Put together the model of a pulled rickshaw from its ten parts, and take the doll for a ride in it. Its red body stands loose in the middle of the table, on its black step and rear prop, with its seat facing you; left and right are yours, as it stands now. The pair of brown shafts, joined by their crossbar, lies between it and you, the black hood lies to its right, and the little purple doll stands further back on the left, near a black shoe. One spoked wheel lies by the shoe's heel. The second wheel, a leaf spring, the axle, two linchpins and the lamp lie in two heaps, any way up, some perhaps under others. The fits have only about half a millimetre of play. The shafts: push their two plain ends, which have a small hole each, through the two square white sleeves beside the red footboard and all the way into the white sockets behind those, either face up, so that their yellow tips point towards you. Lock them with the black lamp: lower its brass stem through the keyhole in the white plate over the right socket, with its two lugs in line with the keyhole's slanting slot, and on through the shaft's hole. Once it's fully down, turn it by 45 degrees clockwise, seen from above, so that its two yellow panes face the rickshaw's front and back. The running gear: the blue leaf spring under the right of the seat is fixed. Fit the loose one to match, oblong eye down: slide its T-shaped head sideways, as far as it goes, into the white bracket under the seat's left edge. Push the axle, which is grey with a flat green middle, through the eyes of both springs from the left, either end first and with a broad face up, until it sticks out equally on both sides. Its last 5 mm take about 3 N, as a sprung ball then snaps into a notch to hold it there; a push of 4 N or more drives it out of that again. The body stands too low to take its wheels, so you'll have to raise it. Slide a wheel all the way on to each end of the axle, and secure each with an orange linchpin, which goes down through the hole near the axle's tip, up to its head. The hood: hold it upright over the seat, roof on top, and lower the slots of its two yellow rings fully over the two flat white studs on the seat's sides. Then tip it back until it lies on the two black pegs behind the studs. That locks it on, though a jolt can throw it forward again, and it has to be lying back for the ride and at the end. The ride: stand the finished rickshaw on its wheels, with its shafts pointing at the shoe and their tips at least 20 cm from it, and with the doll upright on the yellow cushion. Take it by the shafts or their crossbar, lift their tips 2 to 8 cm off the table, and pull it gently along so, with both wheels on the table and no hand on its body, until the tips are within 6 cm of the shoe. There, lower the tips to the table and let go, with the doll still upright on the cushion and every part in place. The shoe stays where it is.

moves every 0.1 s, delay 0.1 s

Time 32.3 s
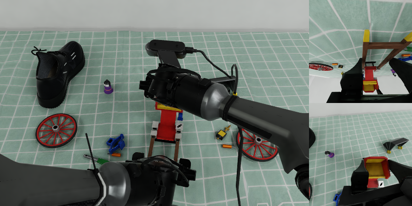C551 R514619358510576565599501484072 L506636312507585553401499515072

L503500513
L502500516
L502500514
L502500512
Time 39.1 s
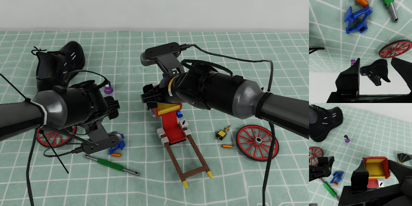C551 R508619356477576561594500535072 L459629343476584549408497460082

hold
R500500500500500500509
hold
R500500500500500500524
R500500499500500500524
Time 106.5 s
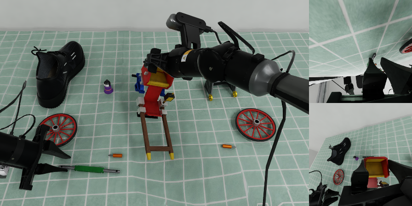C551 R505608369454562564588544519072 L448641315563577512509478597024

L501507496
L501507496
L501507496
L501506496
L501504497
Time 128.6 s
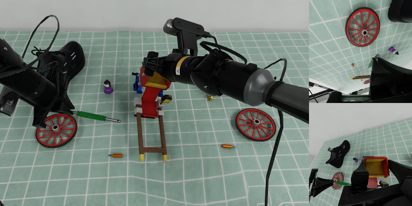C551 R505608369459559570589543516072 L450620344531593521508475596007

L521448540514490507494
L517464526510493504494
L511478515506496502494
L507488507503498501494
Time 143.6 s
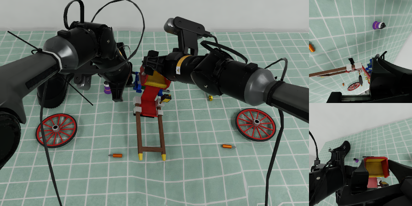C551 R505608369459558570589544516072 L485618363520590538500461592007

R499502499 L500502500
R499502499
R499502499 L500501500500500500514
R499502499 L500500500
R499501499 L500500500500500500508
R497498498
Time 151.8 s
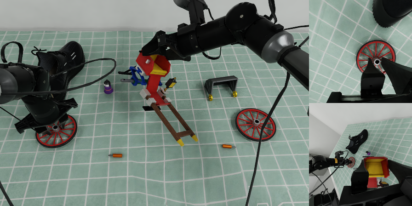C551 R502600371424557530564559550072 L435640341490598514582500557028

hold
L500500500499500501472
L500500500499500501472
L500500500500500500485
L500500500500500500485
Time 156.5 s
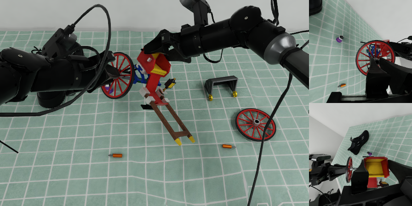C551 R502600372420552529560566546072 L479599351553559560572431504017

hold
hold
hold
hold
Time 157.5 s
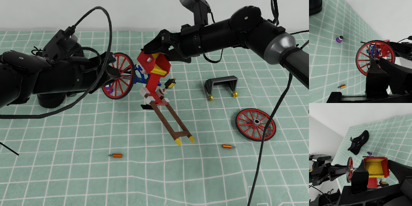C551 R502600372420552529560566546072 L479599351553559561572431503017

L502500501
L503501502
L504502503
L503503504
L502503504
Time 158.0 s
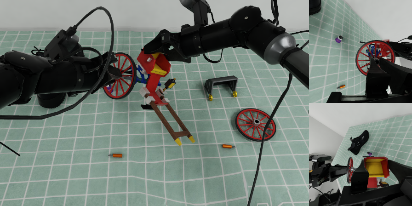C551 R502600372420552529560566546072 L480599351553559561572431503017

L501502503
L501501502
L501500502
L500501502
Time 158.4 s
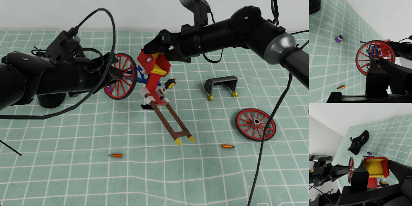C551 R502600372420552529560566546072 L480600351553559561572431503017

L500501502
L500500502
hold
hold
hold
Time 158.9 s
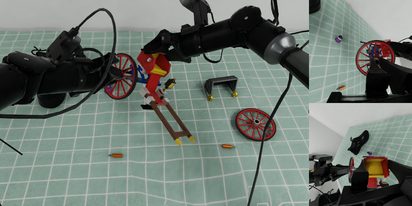C551 R502600372420552529560566546072 L480600352553559561572431503017

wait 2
L502503502
L504505504
L507507505
L508508506
L508508506
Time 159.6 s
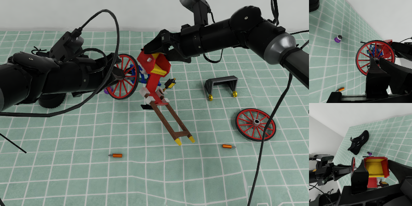C551 R502600372420552529560566546072 L482602353553559561572431504017

L507507506
L506506505
L506505504
L506505504
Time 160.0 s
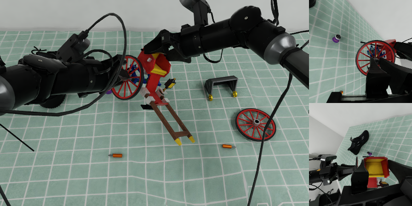C551 R502600372420552529560566546072 L484604355553559561572431504017

L506505504
L504503503
L502502502
hold
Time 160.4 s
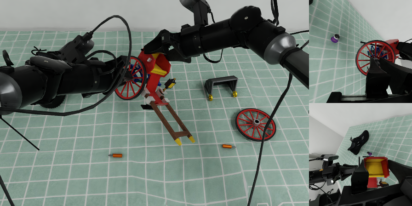C551 R502600372420552529560566546072 L485606356553559561572431504017

hold
hold
L500501500500500500514
hold
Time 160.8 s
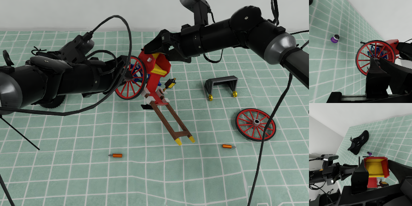C551 R502600372420552529560566546072 L485606356553559561572431504018

L500501500500500500507
hold
hold
hold
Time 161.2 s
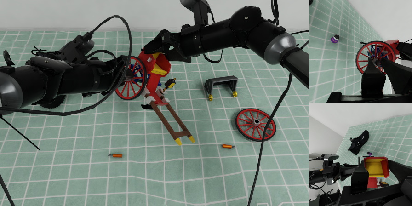C551 R502600372420552529560566546072 L485606356553559561572431503027

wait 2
L493492490
L486485481
L485489474492499497500
L487497470486497494500
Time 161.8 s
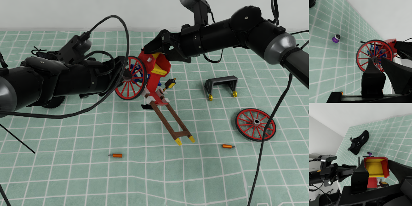C551 R502600372420552529560566546072 L484604354553559561572431504027

L493508469480496492500
L496515469478496491500
L497516471478495492500
L496516471478494493500
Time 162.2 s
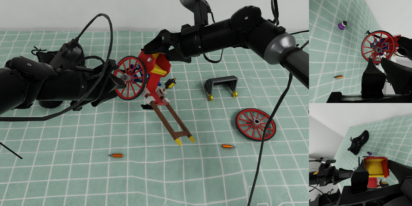C551 R502600372420552529560566546072 L481606345555565552566427521027

L495516472477493494500
L495516472477493495500
L495515473477493496500
L495515474477493497500
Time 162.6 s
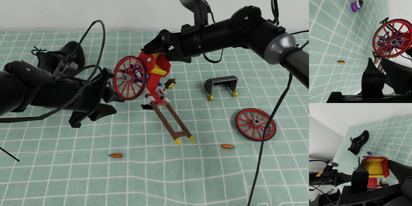C551 R502600372420552529560566546072 L481611338557572539558431543027

L494514476477492497500
L494515478476492498500
L494516480476491500500
L494515482476491501500
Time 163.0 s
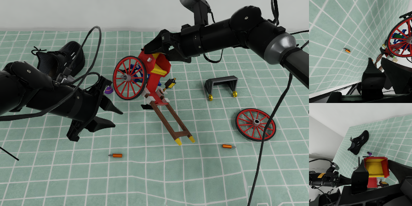C551 R502600372420552529560566546072 L480615331557578526551442563027

L493514484476491502500
L493514485477491503500
L493514487477490504495
L492513488477489505495
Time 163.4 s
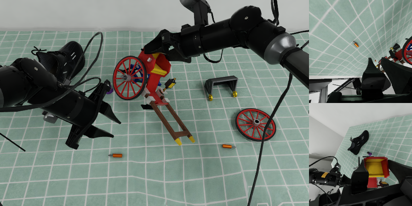C551 R502600372420552529560566546072 L478619327554584512544460580025

L491512489479490505500
L492510489481491506500
L492509490484493506500
L493508491485493506500
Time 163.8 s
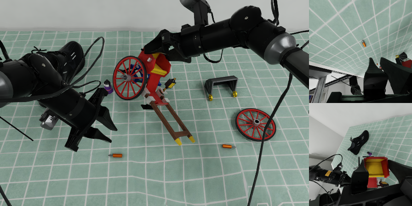C551 R502600372420552529560566546072 L476623325549587500536480591022

L493507491486493506500
L492507491486493506500
L493506492489495505500
L495504493493497503500
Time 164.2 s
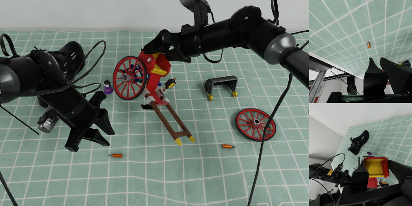C551 R502600372420552529560566546072 L475625323545589492530494595022

L497502495496499502500
L497501496497500502500
L497501496497500502500
L498501496497500501500
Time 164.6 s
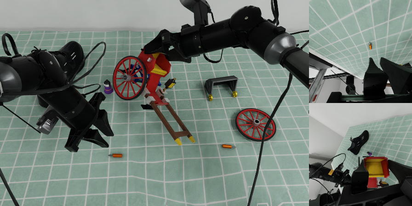C551 R502600372420552529560566546072 L474625323544589490528497596022

L498501496
L499500498
hold
hold
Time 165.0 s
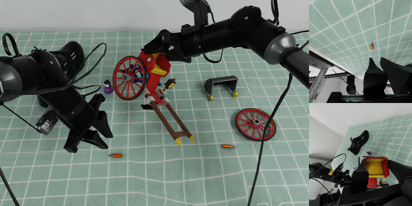C551 R502600372420552529560566546072 L474626322543589488528499596022

hold
hold
R499492501500502501490 L500503500500497505500
R497486502499503502490 L501505499500495508500
R496482502499504502490 L501506499500493510500
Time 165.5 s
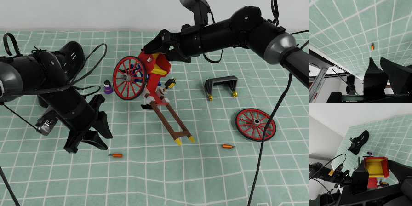C551 R502600372420552529560566546072 L474626321541590487527501596022

R497480503500504502490 L502506501501493508500
R499486502501503501490 L501503501501495505500
R500490502 L502504501503494508500
R501492502 L503506501503492511500
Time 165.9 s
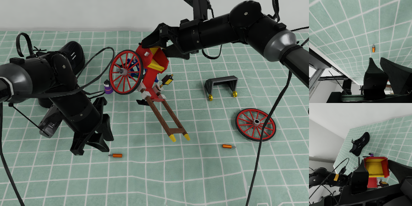C551 R501596372420551531560568543072 L474628321534593488521504598022

R501492503 L503506502504491511500
R502492503 L503504504506490510500
R502492503 L505503504507489510500
R502494503 L506501505507489510500
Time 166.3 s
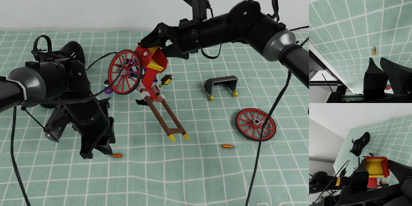C551 R501596372420551531560568543072 L475630321522597492511505599022

R501495503 L504500504506493506500
R501497503 L501498503504496503500
R501498502 L501497502504499500500
L501497501
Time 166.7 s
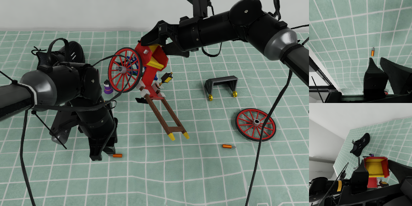C551 R501595372420551532560567543072 L476631322515599497503502600022

L501497501
L501497501
L501498501
hold
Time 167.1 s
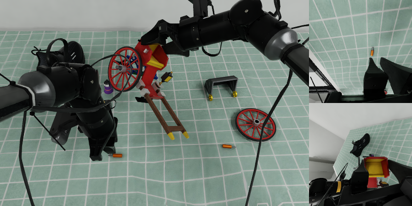C551 R501594373420551532560567543072 L477631322516599499503500600022

hold
hold
hold
L502511500499500501500
L503520501499499501500
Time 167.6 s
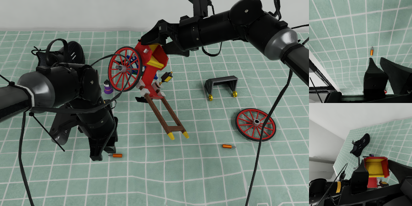C551 R501594373420551532560567543072 L477631322516599500503499600022

L503522501
L503524500
L503522500
L503520500499498501500
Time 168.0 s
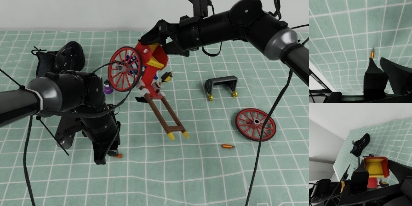C551 R501594373420551532560567543072 L478636322515599501503499600022

L503518500
L502516500
L501515499
L501514499
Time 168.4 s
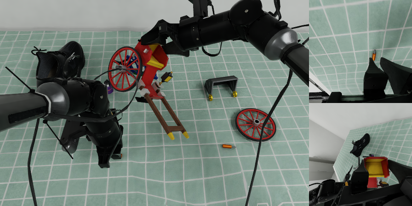C551 R501594373420551532560567543072 L479640323515599501502498600022

L501514498
L501513498
L501510498
L500508499
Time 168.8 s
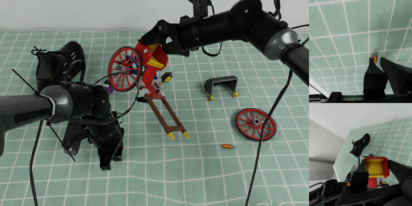C551 R501594373420551532560567543072 L479643323514599502502498600022

L500506499
L500506498
L500505498
L500505498
L500504499
L500503499
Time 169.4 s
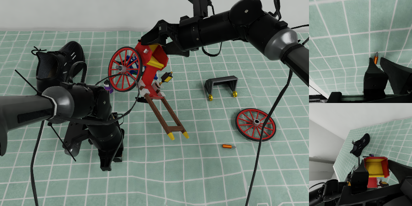C551 R501594373420551532560567543072 L479644323514599501502499600022

L500503499
L500503499
L500503499
L500503499
L500503499
L500502499
L500502499
L500502499
L500502499
L500502499499500500478
L500502499499500500479
L500502501500500500492
L500502501500500500493
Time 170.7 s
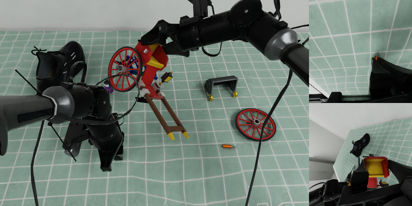C551 R501594373420551532560567543072 L479644322514599500501500600008

L500502501500500500493
L500502501
L500502501
L500502501
L500502501
L500502501
L500502501
L500502501
L500502501
L500502501
L500502501
L500502501
L500502501
L500502501
L499488502501500499493
L499473503501499499493
L501459507504495493493
L503445511508491487493
L503438514512488483493
L503436515513488482493
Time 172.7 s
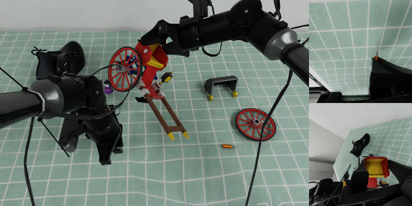C551 R501594373420551532560567543072 L480635324521598505495497600008

L501436512514490482493
L500436510514490482493
L501437512514491482493
L503438514514491481493
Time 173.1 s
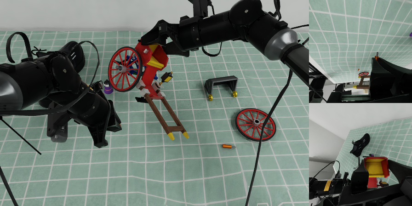C551 R501594373420551532560567543072 L480619328536591519481487597008

L508441522513492480493
L513441530513493479493
L516448536511494481493
L516456538509496483493
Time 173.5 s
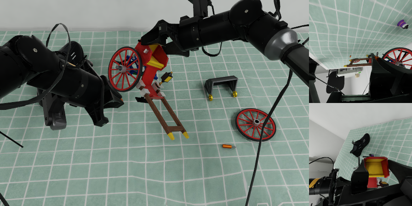C551 R501594373420551532560567543072 L483602336553578534466483592008

L515465538508496484493
L512470536507497486493
L510473532507497487493
L507475528507498489493
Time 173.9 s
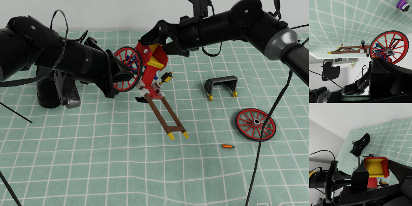C551 R501594373420551532560567543072 L488595348563566540459485590008

L505477523506498491493
L504478520506498493493
L503479516505499495493
L499484510505499496493
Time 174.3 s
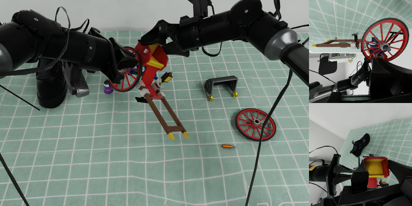C551 R501594373420551532560567543072 L491592355568560543455487588008

L495488505505499497493
L493491502505500498493
L492494501504500499493
L492496500504500499493
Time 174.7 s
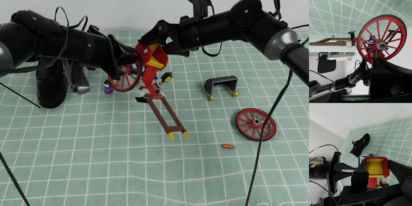C551 R501594373420551532560567543072 L490592358569556545454487588008

L494495499503500499493
L496493499503500499493
L497490500503500499493
L497490500
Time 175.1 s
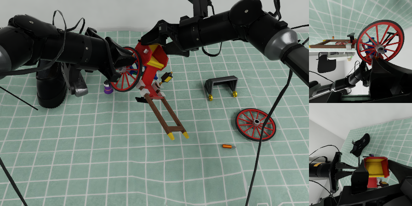C551 R501594373420551532560567543072 L489593358570556545454487588008

L497490500
L497491500
L498491499
L498492499
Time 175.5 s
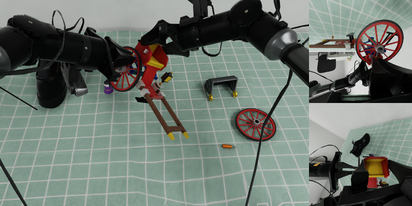C551 R501594373420551532560567543072 L488593358570555546454486588008

L499493499
L500495499
L501497499
L501498499
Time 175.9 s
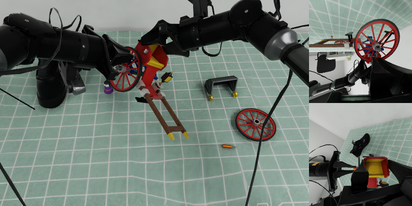C551 R501594373420551532560567543072 L488591358570554547453485587008

L501499499
hold
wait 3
L499501498
L497502497501501499493
